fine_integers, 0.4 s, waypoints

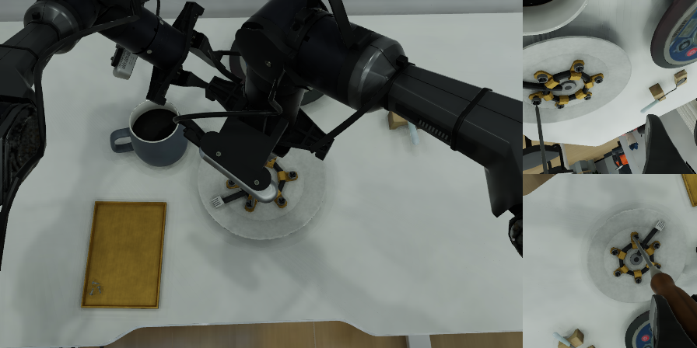R 308 6 269, 5 5 -100, 53 84 7, 21. L 477 72 169, 0 -63 -78, 84 -42 34, 29. Camera 8 34 863, 41 -4 -91, -5 -100 2
30770,587,26862,8644,29885,961,2063,47705,7209,16925,22014,12123,-4228,2920

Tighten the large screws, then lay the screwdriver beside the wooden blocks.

30995,812,27476,8559,29671,1340,964,47636,7124,16955,21983,12124,-4187,2992
